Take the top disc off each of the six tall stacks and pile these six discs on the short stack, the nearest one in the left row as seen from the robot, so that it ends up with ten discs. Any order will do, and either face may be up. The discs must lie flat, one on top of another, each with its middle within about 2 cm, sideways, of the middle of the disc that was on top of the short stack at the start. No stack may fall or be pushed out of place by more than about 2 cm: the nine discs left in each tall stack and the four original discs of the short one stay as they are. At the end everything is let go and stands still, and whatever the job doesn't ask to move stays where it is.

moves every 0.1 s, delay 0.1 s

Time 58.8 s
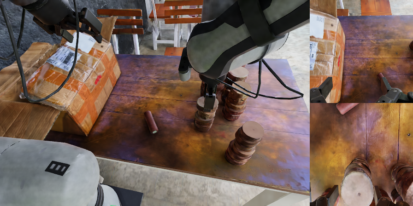C550 R532619346501600500522500598071e573487256 L446562364512588545598498478088e427514213

hold
hold
hold
hold
hold
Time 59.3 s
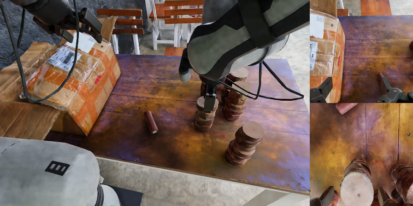C550 R532620346500600500522500598078e573487256 L446562364512588545598498478088e427514213

hold
R499488500
R499478500
R501458501500495500500
R502440502500491500500
R509443514500488500493
R517455525500486501493
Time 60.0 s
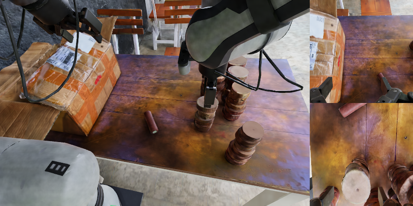C550 R532612348500600500518500598078e574487254 L446562364512588545598498478088e427514213

R522471532500486500493
R525486538499486500495
R525494542498485499495
R524499545498485498495
R517502535498490498500
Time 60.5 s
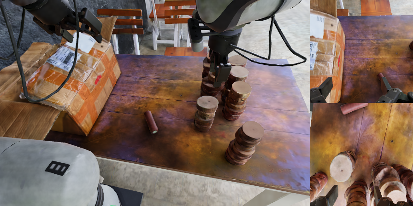C550 R539602359498600502500498600066e576487254 L446562364512588545598498478088e427514213

R516502533498490498500
R514500529498490498500
R515498528498489499500
R515497526498490499500
R513497521498492499500
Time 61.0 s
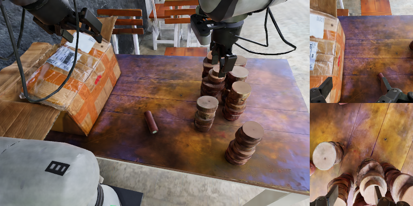C550 R544603371499600502485498599066e574489263 L446562364512588545598498478088e427514213

R510497518498493499500
R508498515498493499500
R508497514498493499500
R509498513498492500500
R510498513498492500500
